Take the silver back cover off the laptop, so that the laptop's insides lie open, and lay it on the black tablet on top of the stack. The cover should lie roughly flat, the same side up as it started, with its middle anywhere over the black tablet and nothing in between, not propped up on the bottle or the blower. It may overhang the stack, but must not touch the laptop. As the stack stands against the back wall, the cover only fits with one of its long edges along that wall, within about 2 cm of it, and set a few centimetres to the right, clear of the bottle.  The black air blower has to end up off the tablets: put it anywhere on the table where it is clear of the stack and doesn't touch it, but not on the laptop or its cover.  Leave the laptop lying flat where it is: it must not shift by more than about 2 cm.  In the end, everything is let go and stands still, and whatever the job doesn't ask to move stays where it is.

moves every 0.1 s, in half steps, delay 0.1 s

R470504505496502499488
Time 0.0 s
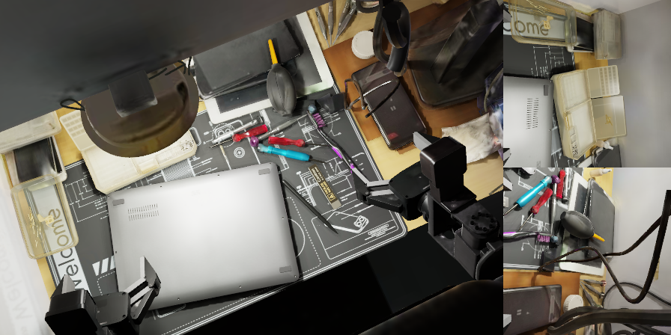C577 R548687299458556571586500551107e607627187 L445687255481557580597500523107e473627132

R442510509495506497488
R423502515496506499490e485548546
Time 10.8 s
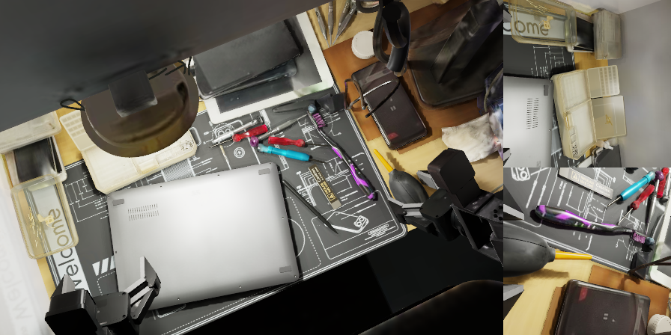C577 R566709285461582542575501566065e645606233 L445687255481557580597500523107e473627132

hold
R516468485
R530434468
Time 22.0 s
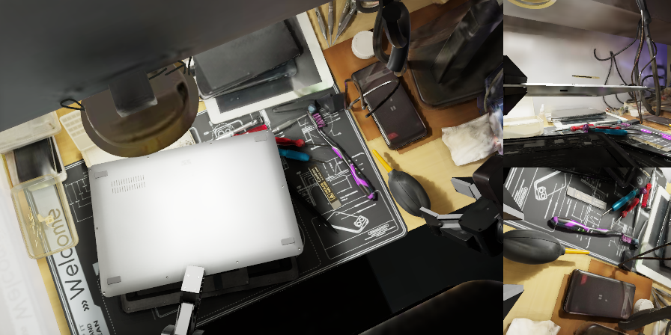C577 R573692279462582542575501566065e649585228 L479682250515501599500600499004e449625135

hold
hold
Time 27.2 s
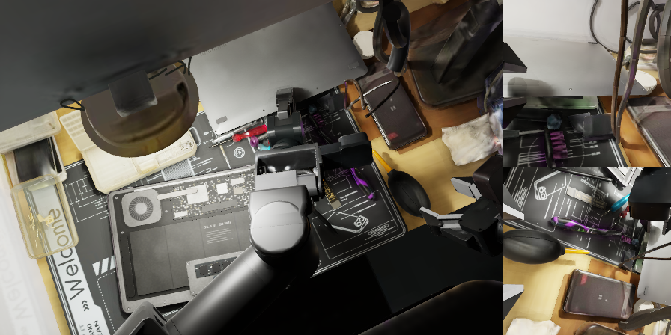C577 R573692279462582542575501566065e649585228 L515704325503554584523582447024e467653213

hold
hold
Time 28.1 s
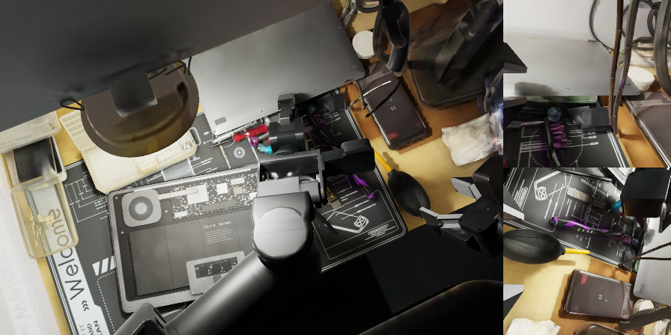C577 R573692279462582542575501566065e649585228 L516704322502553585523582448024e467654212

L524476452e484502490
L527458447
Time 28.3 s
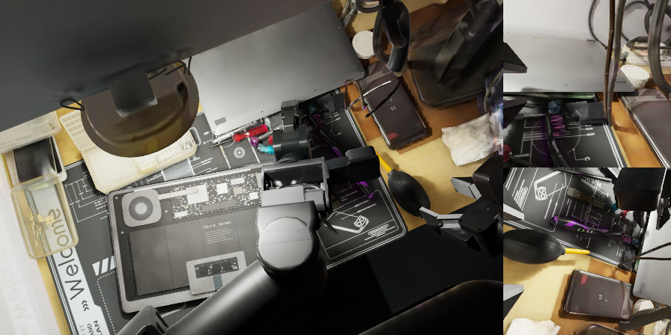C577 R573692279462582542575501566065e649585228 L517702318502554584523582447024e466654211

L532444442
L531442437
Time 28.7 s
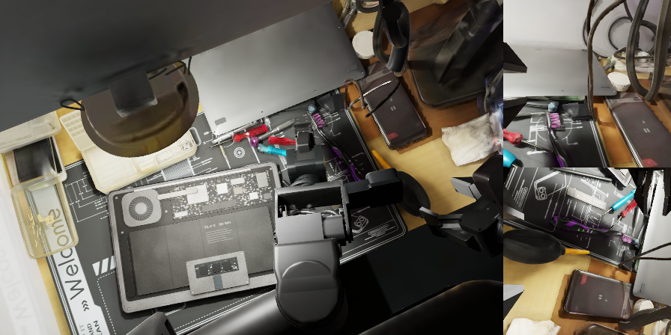C577 R573692279462582542575501566065e649585228 L522691308502553585523582448024e464654209

L499504498
hold
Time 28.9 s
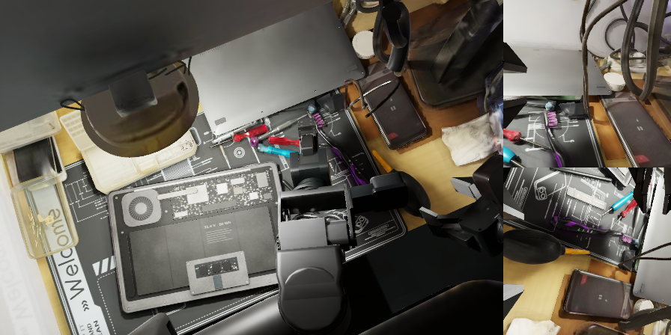C577 R573692279462582542575501566065e649585228 L522691307503553585523582448024e464654209

hold
hold
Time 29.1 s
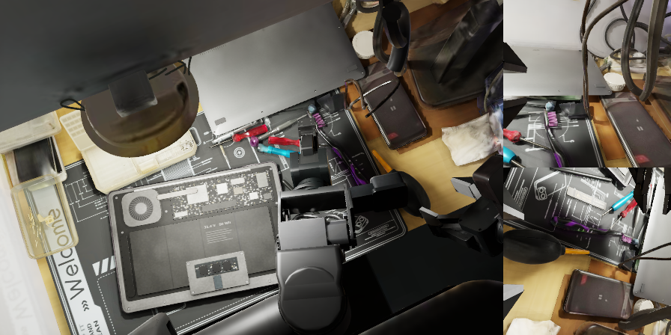C577 R573692279462582542575501566065e649585228 L522691307503553585523582448024e464654209

hold
hold
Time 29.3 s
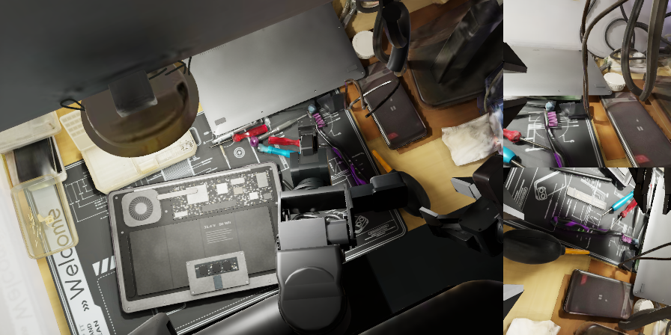C577 R573692279462582542575501566065e649585228 L522691307503553585523582448024e464654209

hold
hold
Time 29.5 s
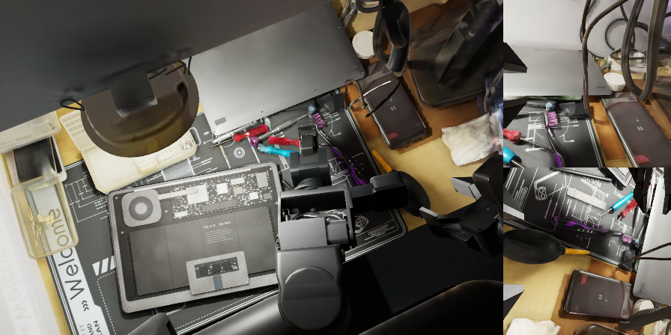C577 R573692279462582542575501566065e649585228 L522691307503553585523582447024e464654209

hold
hold
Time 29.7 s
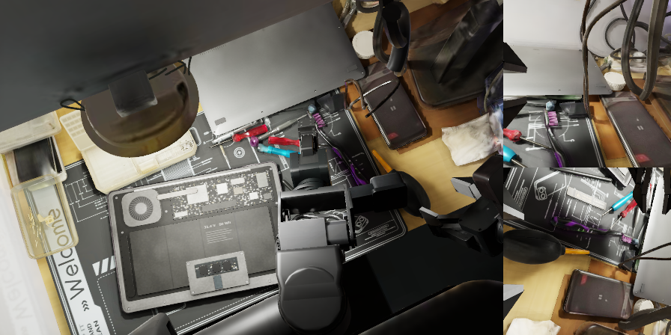C577 R573692279462582542575501566065e649585228 L522691307503554584523582447024e464654209

hold
hold
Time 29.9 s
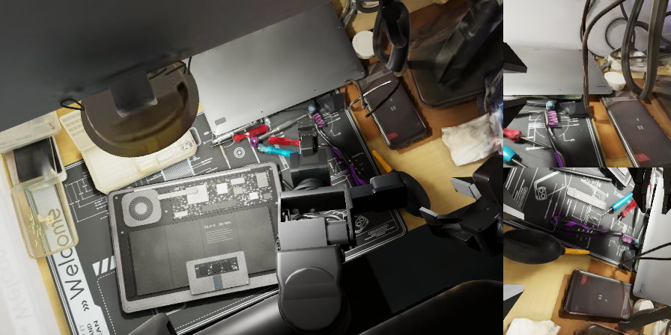C577 R573692279462582542575501566065e649585228 L522691307503554584523582447024e464654209

hold
hold
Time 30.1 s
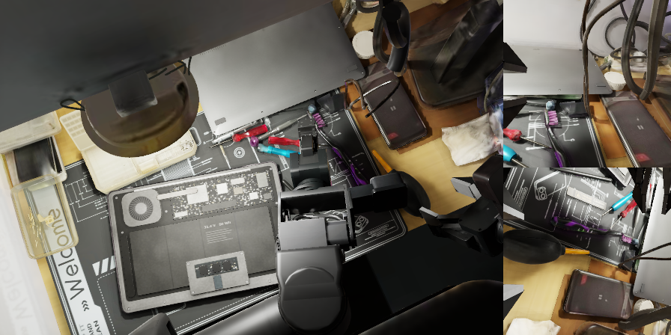C577 R573692279462582542575501566065e649585228 L522691307503554584523582447024e464654209

done
